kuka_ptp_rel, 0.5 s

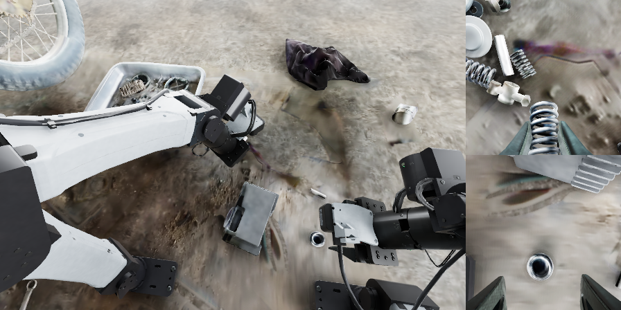R joints -2 56 39 -74 -30 -94, 123 -172 110, 0 50 -87, 100 3 2, 53. L joints -32 99 63 -36 4 10, 308 46 66, 23 -23 -95, -67 -74 2, 21. Camera 52 -2 562, 44 10 -89, 11 -99 -5

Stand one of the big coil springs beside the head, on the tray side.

R: GRIP(53.8)
L: PTP_REL {A1 0.03, A2 3.63, A3 5.11, A4 -18.37, A5 -3.06, A6 -1.05}
L: GRIP(9.3)
